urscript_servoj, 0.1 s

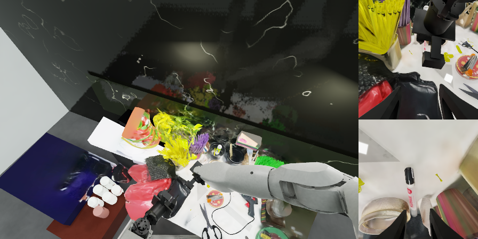R joints -45 -19 110 61 32 -28 34, 490 -56 76, 40 -7 -92, 64 73 22, 26. L joints -27 18 -18 -89 -1 -7 16, 343 89 184, 70 -56 -44, -63 -78 -1, 43. Torso joints -369. Base. Camera 160 60 1066, 57 0 -82, 1 -100 0
servoj([-0.7814, -0.3244, 1.9168, 1.0582, 0.5661, -0.4919, 0.5855]) # right
rq_move(180) # right
servoj([-0.4699, 0.3145, -0.3194, -1.5568, -0.0091, -0.1258, 0.2721]) # left
rq_move(132) # left
set_torso([-0.369])
set_base([0.000, 0.000, 0.0000])

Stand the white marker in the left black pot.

servoj([-0.7564, -0.3197, 1.8753, 1.0349, 0.6017, -0.4704, 0.5991]) # right
rq_move(179) # right
rq_move(129) # left
set_base([0.000, 0.000, 0.0001])
